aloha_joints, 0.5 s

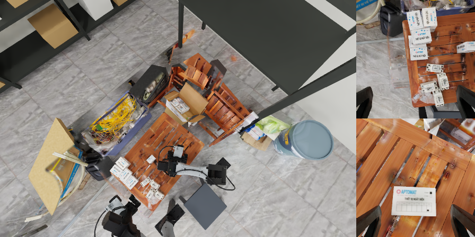R joints 40 101 70 -64 36 95, 286 -115 87, 32 -49 -81, -80 -60 4, 84. L joints 14 77 98 -83 6 10, 277 279 299, 47 1 -88, 3 -100 1, 98. Camera 252 -73 1255, 18 -17 -97, -68 -73 0
[0.242, 1.347, 1.711, -1.455, 0.103, 0.180, 1.00, 0.705, 1.766, 1.221, -1.116, 0.621, 1.652, 0.85]

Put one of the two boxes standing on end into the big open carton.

[0.242, 1.347, 1.710, -1.455, 0.103, 0.180, 1.00, 0.674, 1.804, 1.173, -1.019, 0.625, 1.668, 0.85]
